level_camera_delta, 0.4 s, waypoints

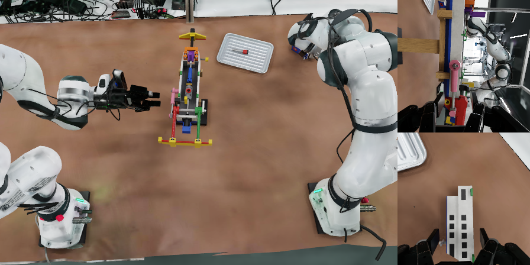R 529 1166 1012, 1 93 37, 66 -28 70, 71. L -150 969 597, 100 3 -1, 3 -100 6, 49. Camera 1221, 0 90 43, 100 0 0

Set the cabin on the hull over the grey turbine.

R498518511501500501501 L500500500500500500501
